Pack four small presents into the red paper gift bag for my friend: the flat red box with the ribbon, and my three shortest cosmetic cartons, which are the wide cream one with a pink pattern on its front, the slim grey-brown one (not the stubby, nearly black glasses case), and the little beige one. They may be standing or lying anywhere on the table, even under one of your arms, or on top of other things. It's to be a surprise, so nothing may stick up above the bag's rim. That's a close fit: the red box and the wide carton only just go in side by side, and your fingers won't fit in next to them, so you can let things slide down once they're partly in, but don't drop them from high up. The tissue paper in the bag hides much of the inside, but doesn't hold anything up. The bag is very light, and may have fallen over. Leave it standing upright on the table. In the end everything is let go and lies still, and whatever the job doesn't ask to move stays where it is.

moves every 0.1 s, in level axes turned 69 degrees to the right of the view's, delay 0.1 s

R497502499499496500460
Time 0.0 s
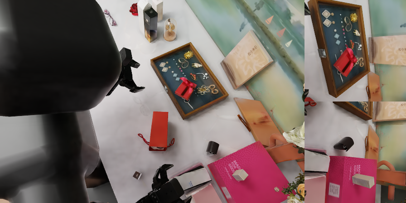C572 R561629276487559580599500516108e578566151 L453630278514558580599498484107e437568153

R493504499499493499460
R487509498498485498460e541500513
R479514496496478498460e553502521
R477516496496474497463
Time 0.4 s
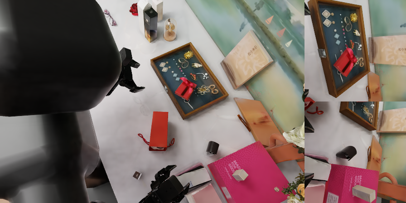C572 R556633274472562573593500536054e588566156 L453630278514558580599498484107e437568153

R474516496496473498476
R475517496496472497490
R475517497496472497500
R477516497496474497500
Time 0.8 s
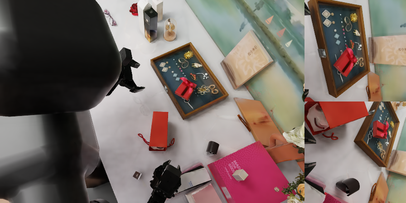C572 R544640271447567552571501570030e604569169 L453630278514558580599498484107e437568153

R478515498497475497500
R481512499498480498500
R485509500498484499500
R490506500499489499500
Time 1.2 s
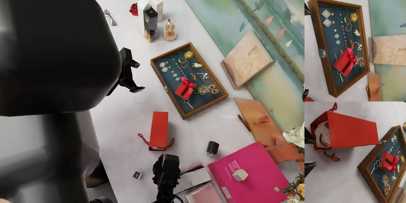C572 R536645269436571530547504588030e611572182 L453630278514558580599498484107e437568153

R495504502500493499500
R497502500500497500500
hold
hold
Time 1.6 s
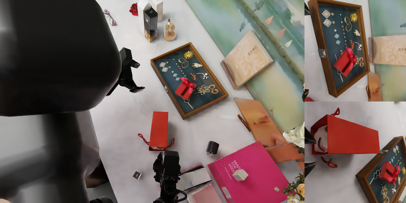C572 R535646270435571527542504591030e612574187 L453630278514558580599498484107e437568153

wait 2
R496504502
R493507503
R487513506
R482519508
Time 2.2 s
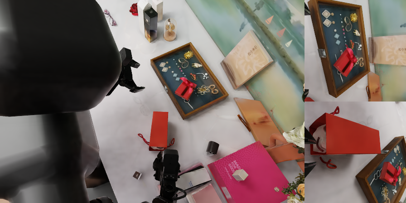C572 R532650270436572527542503591030e610576188 L453630278514558580599498484107e437568153

R481519509
R482517508
R488511506
R491507504
